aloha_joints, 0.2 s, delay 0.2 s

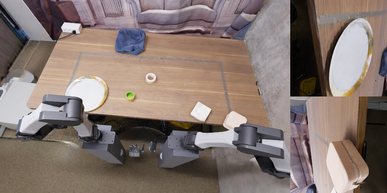R joints -108 118 75 -74 -61 -31, 55 -529 80, 90 -6 -44, -44 2 -90, 74. L joints 101 85 45 -68 48 24, 90 391 82, 77 -6 -63, 63 -7 78, 43. Camera -196 -18 897, 47 1 -88, 7 -100 2
[1.762, 1.477, 0.784, -1.190, 0.845, 0.425, 0.58, -1.877, 2.052, 1.307, -1.299, -1.061, -0.537, 0.99]

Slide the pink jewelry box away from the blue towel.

[1.768, 1.504, 0.786, -1.195, 0.842, 0.443, 0.59, -1.884, 2.052, 1.304, -1.275, -1.072, -0.511, 1.00]
